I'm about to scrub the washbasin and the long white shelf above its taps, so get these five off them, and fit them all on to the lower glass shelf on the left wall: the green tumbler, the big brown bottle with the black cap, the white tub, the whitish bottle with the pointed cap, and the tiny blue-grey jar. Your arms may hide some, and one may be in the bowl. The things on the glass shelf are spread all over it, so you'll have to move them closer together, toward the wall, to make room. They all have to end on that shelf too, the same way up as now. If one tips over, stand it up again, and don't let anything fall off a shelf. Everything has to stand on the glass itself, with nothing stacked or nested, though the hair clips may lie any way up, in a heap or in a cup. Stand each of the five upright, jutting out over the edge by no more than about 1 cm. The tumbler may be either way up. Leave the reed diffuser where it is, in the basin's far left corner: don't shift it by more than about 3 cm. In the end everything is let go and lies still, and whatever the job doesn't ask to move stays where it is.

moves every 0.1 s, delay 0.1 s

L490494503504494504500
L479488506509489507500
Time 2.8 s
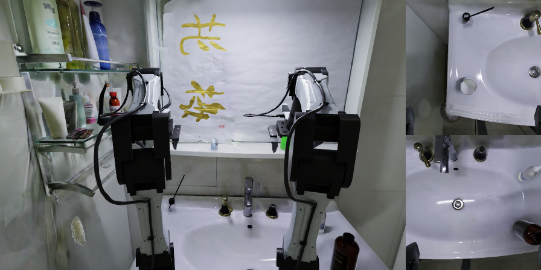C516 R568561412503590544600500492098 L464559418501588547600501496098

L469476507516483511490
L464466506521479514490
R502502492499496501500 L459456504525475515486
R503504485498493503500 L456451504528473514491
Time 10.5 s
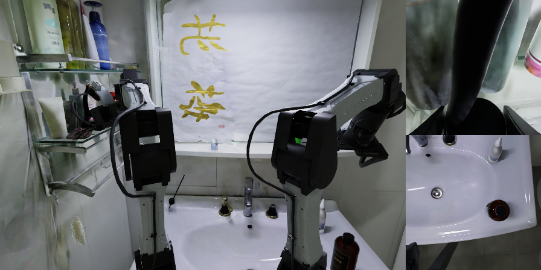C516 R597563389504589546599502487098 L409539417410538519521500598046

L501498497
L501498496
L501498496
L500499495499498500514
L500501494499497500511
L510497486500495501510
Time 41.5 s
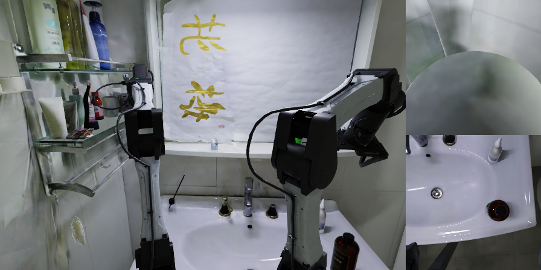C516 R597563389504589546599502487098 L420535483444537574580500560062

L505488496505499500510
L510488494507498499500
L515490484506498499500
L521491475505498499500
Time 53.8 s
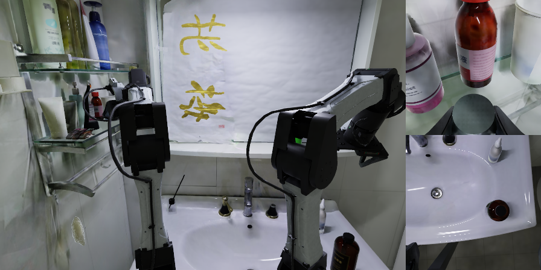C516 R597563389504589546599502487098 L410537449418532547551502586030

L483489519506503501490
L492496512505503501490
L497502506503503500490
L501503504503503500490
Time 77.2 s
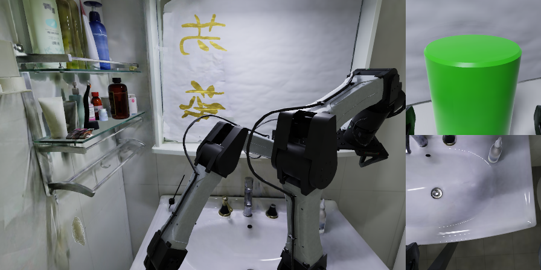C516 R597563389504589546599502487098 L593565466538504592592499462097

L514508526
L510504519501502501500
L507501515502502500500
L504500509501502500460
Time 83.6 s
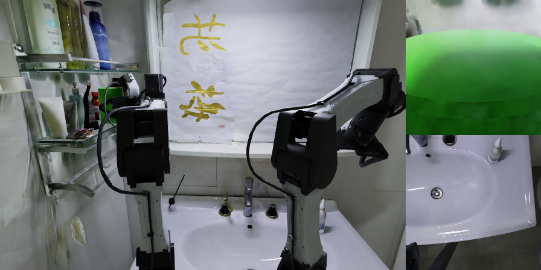C516 R597563389504589546599502487098 L417527436405502530530502595081

L479487509505502502490
L488493506504502502490
L493502505502501501490
L497502504
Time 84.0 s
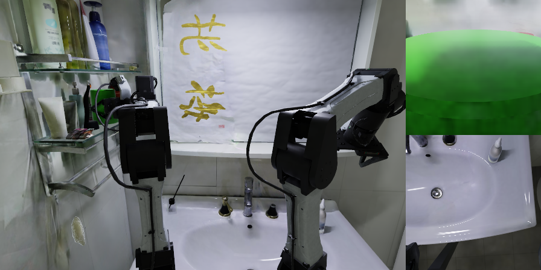C516 R597563389504589546599502487098 L412527438404502529529501596081

L498502503
L498502502
L499501500500500500490
hold
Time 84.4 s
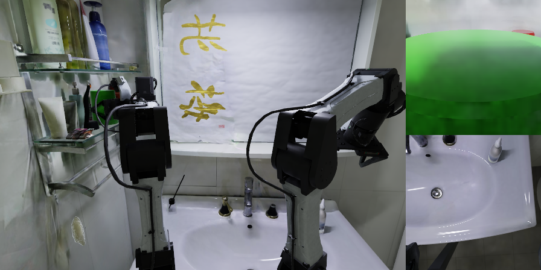C516 R597563389504589546599502487098 L412529438404503529529502596081

hold
hold
hold
L499500500500500500515
L499500498500499500515
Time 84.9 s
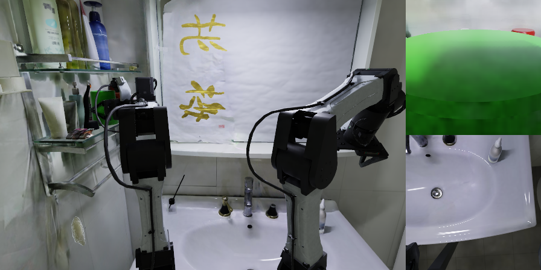C516 R597563389504589546599502487098 L412529438404503529529502596082

L510499491501497500514
L520497485502496499500
L531497478501495499500
L540496474502495499500
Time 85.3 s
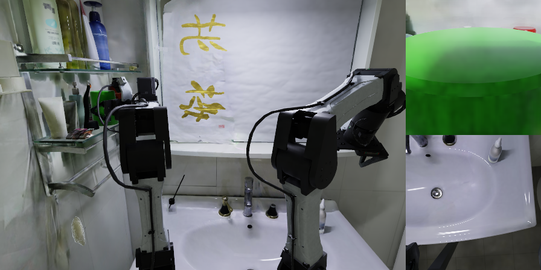C516 R597563389504589546599502487098 L416529437404503528528503596095

L548497472502495500500
L554499472502496500500
L564508482502503500491
L570515489502508500491
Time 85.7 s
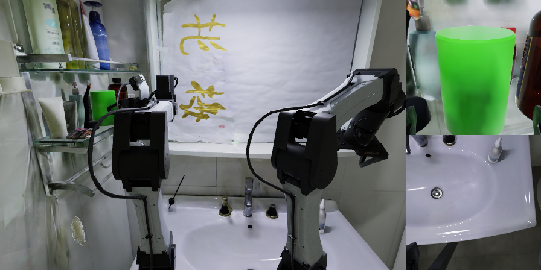C516 R597563389504589546599502487098 L438528432406502533533500594090

L572522498504514499489
L572525505507517498494
L571531511506519497491
L572536515505520497493
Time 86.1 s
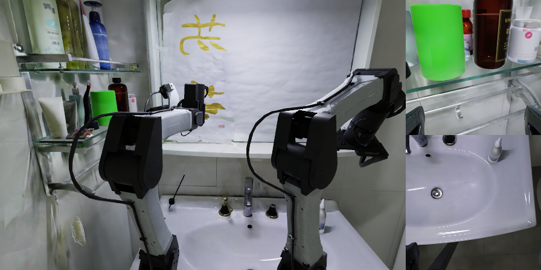C516 R597563389504589546599502487098 L463537435416502554554499584077

L574538517504522497500
L576543520502525497500
L576544518502526497500
L576541516503526496500
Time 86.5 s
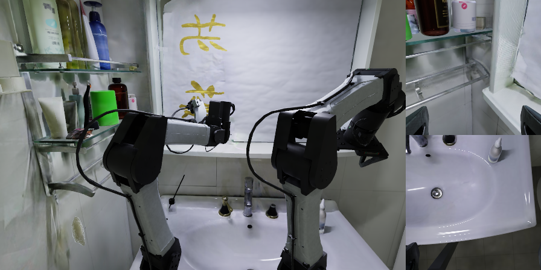C516 R597563389504589546599502487098 L488552440433503574574501567075

L576541514502526497500
L577540513501526498500
L577540510501526499500
L577540508501526498500
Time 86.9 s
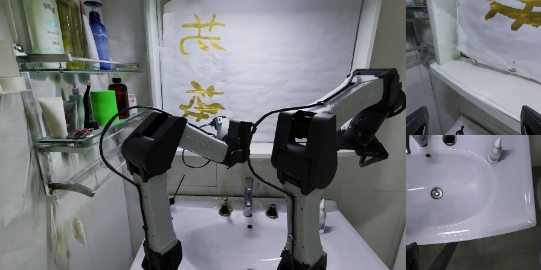C516 R597563389504589546599502487098 L512567443455505589589502545075

L577541506501527497500
L577541504502528497500
L579538503503528496500
L581534502504529495500
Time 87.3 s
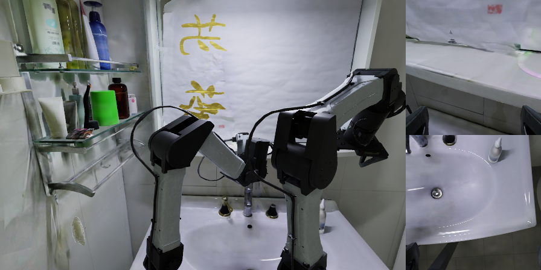C516 R597563389504589546599502487098 L532580444477506597597502523075

L582533500504529494500
L582531499504529494500
L583530497505530493500
L582533494505531494500
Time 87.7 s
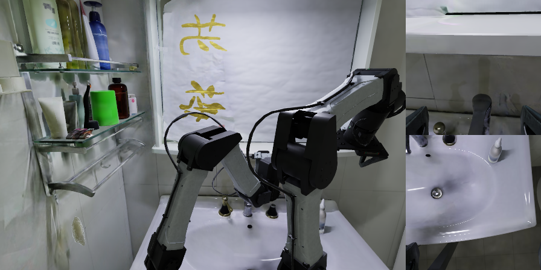C516 R597563389504589546599502487098 L558599444508508599600500492075

L581536491505532495500
L581536488505532495500
L581537485506533495500
L581537483506534495500
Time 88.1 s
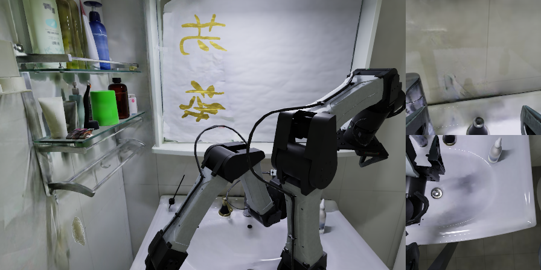C516 R597563389504589546599502487098 L578614442533507594595499467075

L578540480506534496500
L575542478506534496500
L569542476506533496500
L564542475506532497500
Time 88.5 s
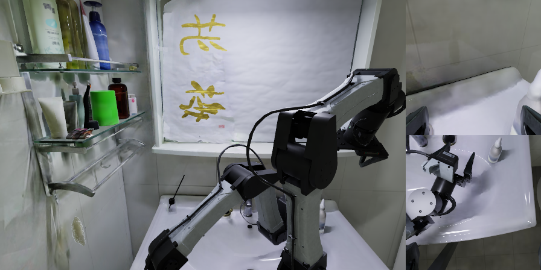C516 R597563389504589546599502487098 L601633438563504578578498437075

L552540477504527499500
L544538480503523501500
L527526490503515501500
L515519499502509500500
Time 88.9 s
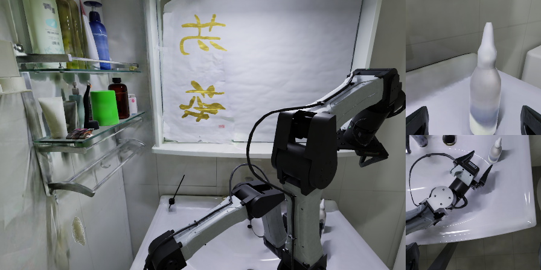C516 R597563389504589546599502487098 L613645435576503564564499424075

L505515499501504501500
L500514497499501502500
L498511498
L498510498
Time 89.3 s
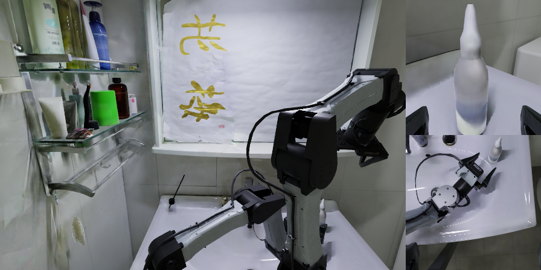C516 R597563389504589546599502487098 L614647435578503563563499422075

L498509498
L498508498
L498508498
L498508498
L498507498
L498507498
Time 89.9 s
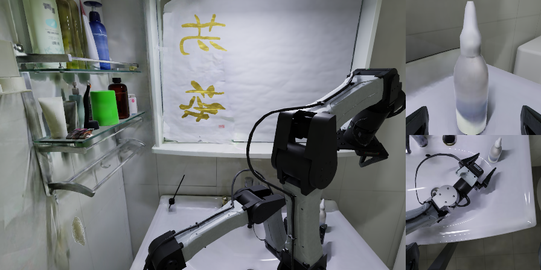C516 R597563389504589546599502487098 L614647435578504563563499422075

L499506498
L499505498
L499505498
L499504498
L499504498
L499504498
L499504498
L499504498
L499503499
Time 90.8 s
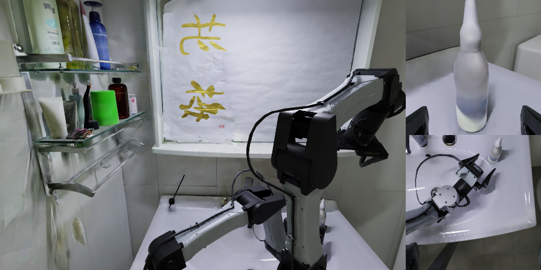C516 R597563389504589546599502487098 L613648435578504563563499422075

L499502499
hold
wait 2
L506503505500501501500
L512506510500502503500
